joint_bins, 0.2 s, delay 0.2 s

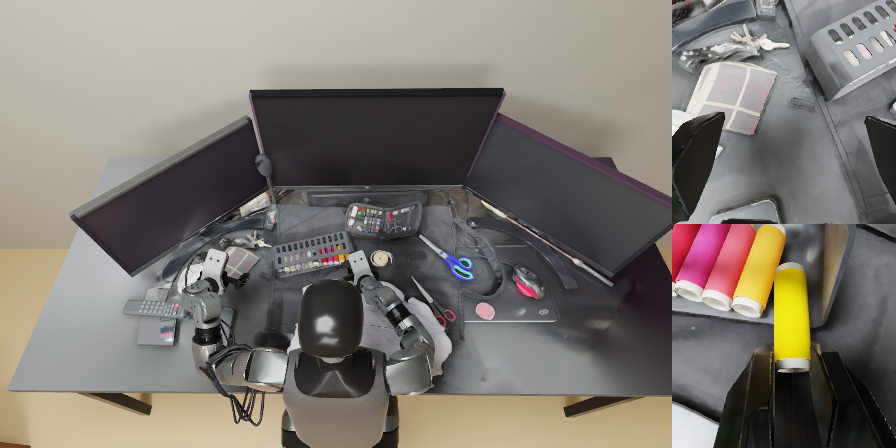R joints -46 -19 31 11 40 38 -13, 379 -29 33, 74 33 -59, 42 -91 1, 16. L joints -21 55 37 -23 -5 83 -67, 282 298 172, 73 -25 -63, -30 -95 4, 82. Camera -188 -16 1130, 55 4 -83, 5 -100 -1

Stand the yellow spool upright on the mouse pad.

137 122 125 110 133 134 122 0 128 128 128 128 128 128 128 255
